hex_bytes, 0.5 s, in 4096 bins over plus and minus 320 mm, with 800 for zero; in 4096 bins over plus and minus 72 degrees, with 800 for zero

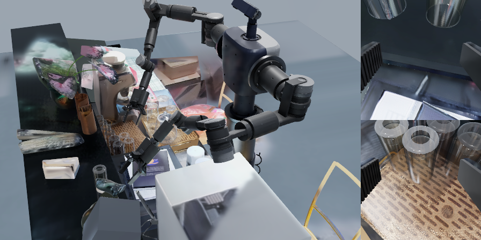R -268 1230 1764, -30 64 -70, -92 0 40, 73. L -233 1149 1248, -63 64 -43, -55 2 83, 74. Camera 1382, 0 56 83, 100 0 0

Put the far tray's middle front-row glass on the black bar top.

80E82D9CB7F280A7F8000800800800800800800000
